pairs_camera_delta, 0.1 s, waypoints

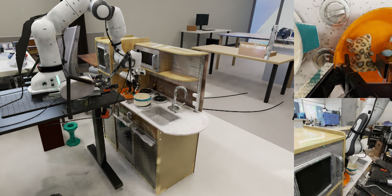R -122 -49 1590, -15 85 50, -75 -43 51, 47. Camera 718, 0 -92 -40

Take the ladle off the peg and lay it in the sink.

position x=+26 y=-47 z=-48 rotation rx=-1.0 ry=+4.0 rz=-2.8 grip=-8
